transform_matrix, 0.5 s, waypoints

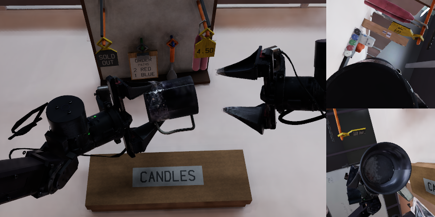R 385 -106 236, 27 91 -30, -25 -24 -94, 88. L 394 24 188, 55 -83 -11, 41 16 90, 76. Camera 4 -1 721, 58 2 -82, 2 -100 -1
right matrix: 0.931 -0.250 0.267 0.385 -0.327 -0.237 0.915 -0.106 -0.165 -0.939 -0.302 0.236; gripper: 0.088
left matrix: 0.726 0.406 0.555 0.394 0.543 0.156 -0.825 0.024 -0.421 0.901 -0.107 0.188; gripper: 0.076

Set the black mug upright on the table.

right matrix: 0.931 -0.248 0.267 0.385 -0.326 -0.237 0.915 -0.106 -0.164 -0.939 -0.301 0.237; gripper: 0.089
left matrix: 0.742 0.434 0.511 0.393 0.442 0.256 -0.860 0.006 -0.504 0.864 -0.002 0.206; gripper: 0.035
